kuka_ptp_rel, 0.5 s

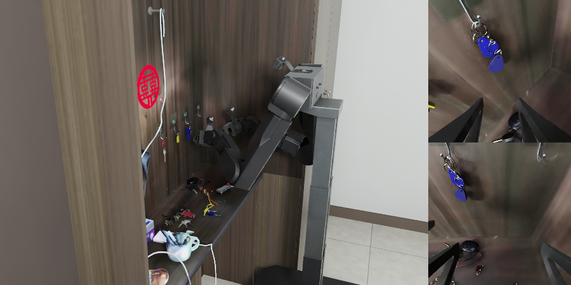R joints 2 4 -2 -113 -5 1 43, 440 -224 255, 92 1 -38, 1 -100 -1, 99. L joints 27 -5 -51 87 3 8 -36, 501 -86 247, 80 -48 -36, -59 -74 -33, 43. Camera -297 1664 935, 36 -87 -34, -93 -38 0

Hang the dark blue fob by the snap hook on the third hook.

R: GRIP(99.9)
L: PTP_REL {A1 -2.02, A2 -1.66, A3 -0.27, A4 3.15, A5 -0.57, A6 0.47, A7 -0.63}
L: GRIP(43.2)
